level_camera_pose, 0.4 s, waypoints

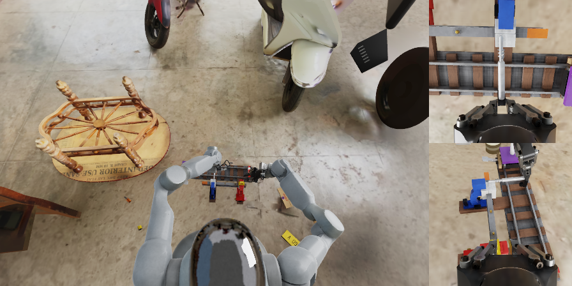R 177 1349 462, -57 82 10, 17 0 99, 20. L -13 1404 572, 4 97 24, -100 3 3, 14. Camera 1541, -1 88 47, 100 1 0
R544837366443582510517500599020 L497851393504597524400503503014

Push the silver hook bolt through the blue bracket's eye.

L496854392502597525400500507000
